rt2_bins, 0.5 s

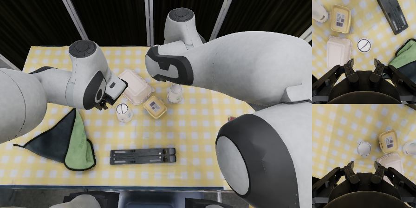R 563 -61 112, -1 0 -100, -44 90 1, 69. L 435 186 113, 0 0 -100, -87 49 0, 69. Camera 128 -24 841, 38 3 -92, 7 -100 -1

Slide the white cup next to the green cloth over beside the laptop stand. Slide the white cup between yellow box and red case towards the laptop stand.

0 129 129 78 128 128 129 118 128 129 78 128 128 126 117
